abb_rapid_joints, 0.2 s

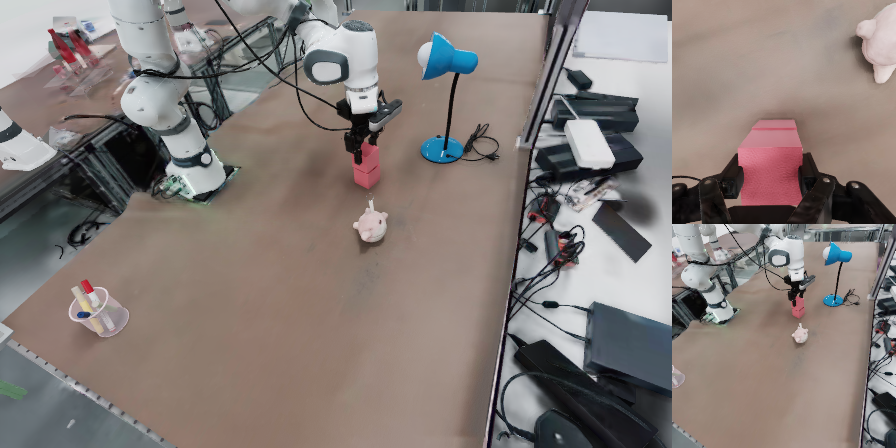R joints 17 16 1 -124 -1 140 37, 535 177 102, 0 0 -100, -30 -95 0, 51. Camera 872 -603 745, -35 57 -74, 90 41 -12
MoveAbsJ [16.8,15.7,1.4,-124.1,-1.1,139.6,37.4], vmax, fine, tool0;
g_MoveTo 50.9;

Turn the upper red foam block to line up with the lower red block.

MoveAbsJ [17.1,16.6,1.1,-123.7,-0.9,140.1,37.5], vmax, fine, tool0;
g_MoveTo 11.0;
